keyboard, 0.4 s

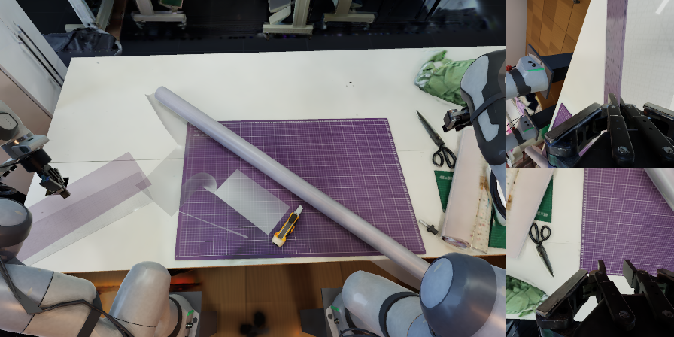R 551 652 455, -1 99 17, -99 1 -12, 31. L -635 904 358, 40 75 -53, -40 66 64, 4. Camera 1056, 0 89 45, 100 0 0

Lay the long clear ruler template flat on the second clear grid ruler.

L> d1 f24 w1 k2 e1 l1 x4
